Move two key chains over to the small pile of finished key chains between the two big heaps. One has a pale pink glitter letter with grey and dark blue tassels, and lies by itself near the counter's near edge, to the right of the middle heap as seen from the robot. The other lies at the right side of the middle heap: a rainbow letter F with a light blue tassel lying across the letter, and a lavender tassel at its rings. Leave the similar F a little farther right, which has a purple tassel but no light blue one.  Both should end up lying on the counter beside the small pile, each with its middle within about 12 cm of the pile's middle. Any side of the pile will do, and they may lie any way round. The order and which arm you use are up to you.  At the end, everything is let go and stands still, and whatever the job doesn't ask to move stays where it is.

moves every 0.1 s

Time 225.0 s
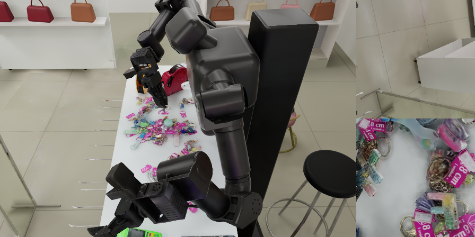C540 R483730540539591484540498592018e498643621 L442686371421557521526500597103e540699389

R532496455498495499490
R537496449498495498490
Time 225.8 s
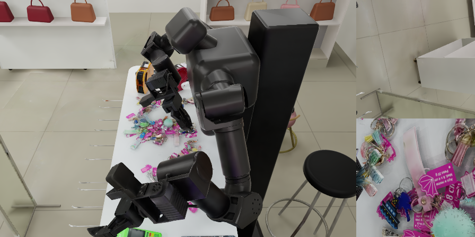C540 R512729500553584489521499598018e475684591 L442686371421557521526500597103e540699389

R535503451498488490490e467524434
R534504451498488490490e471517434
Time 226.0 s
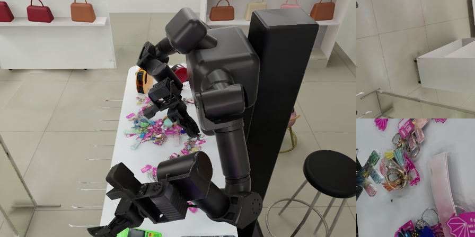C540 R520729490561579492513499599018e470689579 L442686371421557521526500597103e540699389

R532509461498490493490
R533513469499492495490
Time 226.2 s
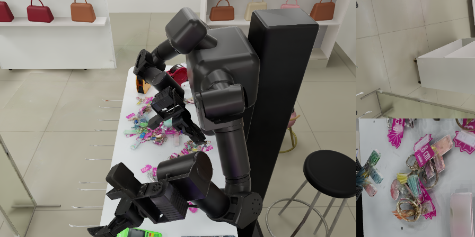C540 R526731483565576495507500600018e467692569 L442686371421557521526500597103e540699389

R528518485500495497490
R522522495e499503489
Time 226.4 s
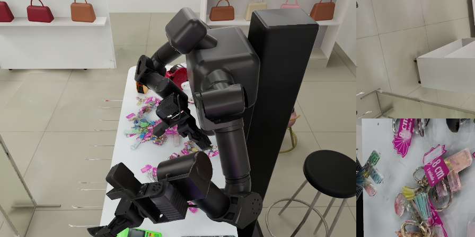C540 R531734479566575496505501600018e468694564 L442686371421557521526500597103e540699389

R511521501e497498498
R504517503
